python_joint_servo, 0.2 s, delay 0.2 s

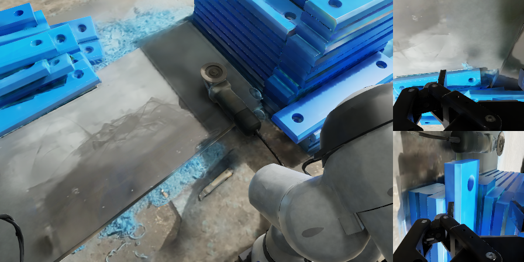R joints -67 -27 -35 -168 50 118 -47, 152 -547 178, 86 7 -50, 50 4 87, 70. L joints 2 -64 8 -162 4 125 8, 343 316 365, 46 -1 -89, 3 100 1, 88. Camera -86 37 937, 48 -29 -83, -52 -86 0
right.servo_j([-1.166, -0.464, -0.616, -2.941, 0.877, 2.060, -0.815])
right.gripper.move(0.070)
left.servo_j([0.028, -1.124, 0.132, -2.823, 0.072, 2.176, 0.135])
left.gripper.move(0.088)

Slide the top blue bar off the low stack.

right.servo_j([-1.022, -0.077, -0.806, -2.870, 1.136, 1.813, -1.219])
